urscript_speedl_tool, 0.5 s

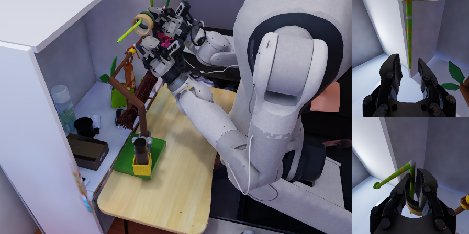R -89 470 1012, -85 -46 25, -45 89 9, 9. L -106 492 842, -67 -68 29, -66 73 17, 30. Camera 957, 0 69 73, 100 0 0

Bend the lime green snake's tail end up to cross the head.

speedl(in_tool([0.000, 0.000, 0.000, 0.00, 0.00, 0.00]), a=5) # right
rq_move(255) # right
speedl(in_tool([-0.003, 0.003, 0.080, 0.04, 0.03, 0.04]), a=5) # left
rq_move(195) # left
